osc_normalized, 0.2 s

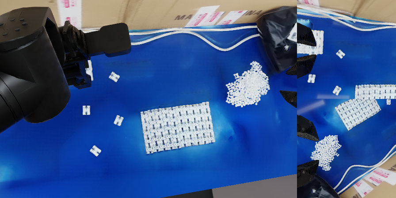R 266 -285 141, 18 29 -94, 86 -51 0, 44. L 351 150 66, 1 -26 -96, -100 -6 0, 19. Camera 184 179 851, 11 -20 -97, -14 -97 19

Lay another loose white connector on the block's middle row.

[0.000, 0.000, 0.000, 0.000, 0.000, 0.000, 0.05, 0.041, 0.175, -0.030, 0.003, 0.012, -0.014, 0.74]
